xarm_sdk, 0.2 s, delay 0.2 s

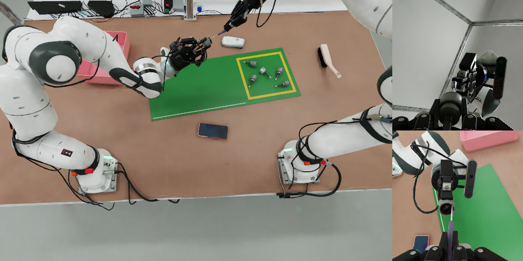R 443 -131 430, -15 59 -79, 96 -12 -27, 10. L 423 -48 368, 16 -82 54, 39 56 74, 30. Camera -174 26 1018, 31 -2 -95, -4 -100 1
right.set_servo_cartesian([443.3, -131.2, 429.8, -161.3, -33.1, 72.4])
right.set_gripper_position(94)
left.set_servo_cartesian([422.9, -47.7, 368.1, 53.6, 23.9, -5.9])
left.set_gripper_position(286)

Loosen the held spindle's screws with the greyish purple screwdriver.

right.set_servo_cartesian([442.4, -133.5, 432.3, -161.5, -33.0, 72.4])
right.set_gripper_position(3)
left.set_servo_cartesian([423.9, -46.3, 365.5, 54.0, 24.1, -5.6])
left.set_gripper_position(0)
